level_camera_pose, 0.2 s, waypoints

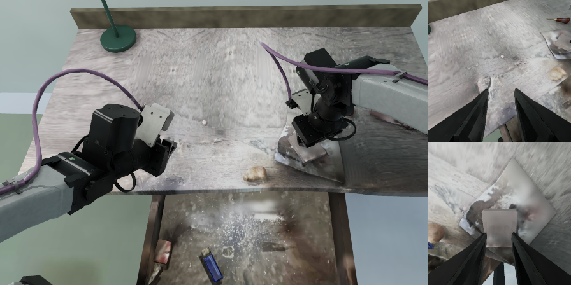R 199 621 367, -5 99 11, 91 0 41, 38. L -137 555 328, 35 68 64, 87 1 -49, 41. Camera 672, -4 86 50, 100 5 0
R550655342495599511591500541038 L466639332535568564587501451041

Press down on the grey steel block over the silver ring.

R550648341492598518591500541080
